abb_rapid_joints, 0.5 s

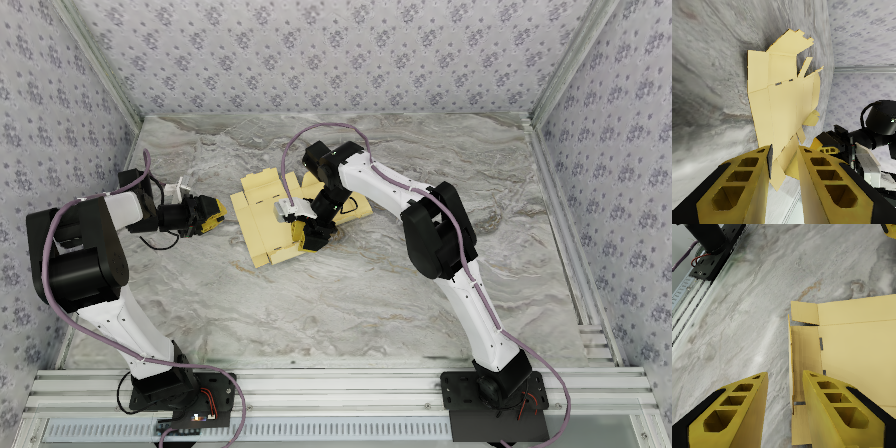R joints 38 139 119 -68 -44 -70, 302 84 65, -42 55 -72, 89 39 -22, 30. L joints 16 108 59 -27 59 -12, 375 272 68, 37 -78 -51, 15 -49 86, 22. Camera -112 -3 855, 50 1 -86, 0 -100 -1
T_ROB_R: MoveAbsJ [38.3,139.4,119.4,-68.2,-44.2,-69.7], vmax, fine, tool0;
T_ROB_R: g_MoveTo 29.8;
T_ROB_L: MoveAbsJ [16.1,108.2,59.3,-26.9,58.9,-11.6], vmax, fine, tool0;
T_ROB_L: g_MoveTo 21.6;

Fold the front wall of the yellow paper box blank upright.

T_ROB_R: MoveAbsJ [41.3,140.3,114.1,-57.2,-45.1,-64.8], vmax, fine, tool0;
T_ROB_R: g_MoveTo 22.5;
T_ROB_L: g_MoveTo 22.0;
